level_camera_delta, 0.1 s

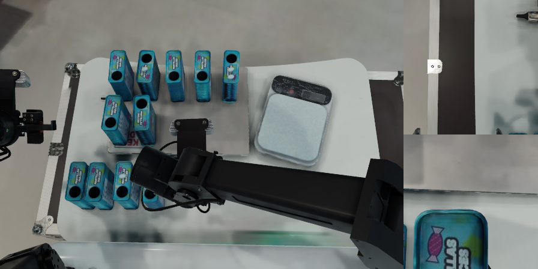R -41 743 214, 0 90 44, 100 -1 1, 35. L -364 692 291, 0 89 46, 100 1 -2, 44. Camera 872, -4 93 36, 100 4 0

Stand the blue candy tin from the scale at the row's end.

R469513481503503499488 L500500500500500500499
